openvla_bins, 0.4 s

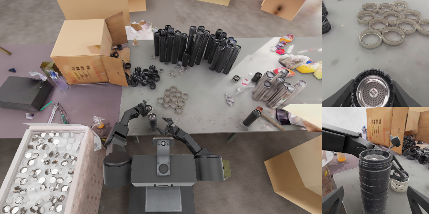R -6 120 1273, -83 -48 29, 56 -71 43, 87. L -106 7 1449, 64 -25 73, 67 64 -37, 51. Camera 1311, 0 -52 -85

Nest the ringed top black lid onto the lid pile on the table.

128 128 128 128 128 128 224 128 126 128 128 128 128 41
